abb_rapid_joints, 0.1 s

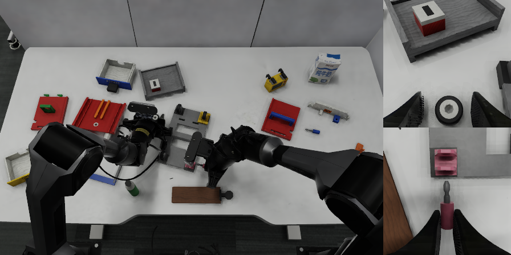R joints 46 106 -59 9 34 -37, 244 -28 43, 7 25 -97, 96 -27 0, 11. L joints -30 119 -43 -26 -38 14, 411 139 17, 79 -15 -60, -20 -98 -1, 43. Camera -14 16 840, 43 1 -90, 2 -100 0
T_ROB_R: MoveAbsJ [45.8,106.5,-59.5,8.7,34.1,-37.1], vmax, fine, tool0;
T_ROB_R: g_MoveTo 10.9;
T_ROB_L: MoveAbsJ [-29.9,119.1,-43.3,-25.6,-37.8,14.0], vmax, fine, tool0;
T_ROB_L: g_MoveTo 43.3;

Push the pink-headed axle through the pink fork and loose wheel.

T_ROB_R: g_MoveTo 0.0;
T_ROB_L: MoveAbsJ [-29.9,119.1,-43.3,-25.2,-37.8,13.3], vmax, fine, tool0;
T_ROB_L: g_MoveTo 0.0;
